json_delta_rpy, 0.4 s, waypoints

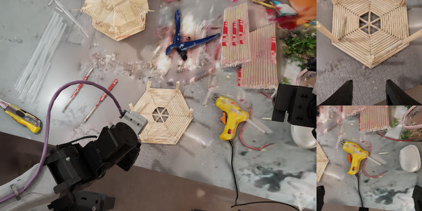R 274 -271 311, 44 2 -90, 1 -100 -2, 90. L 187 70 116, 49 -28 -83, -43 -90 5, 34. Camera 57 -20 835, 31 5 -95, 15 -99 0

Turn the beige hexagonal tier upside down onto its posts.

{"left": {"position": {"x": 31.8, "y": -21.4, "z": -58.1}, "rotation": {"roll": 0.2, "pitch": 0.7, "yaw": -0.7}}}
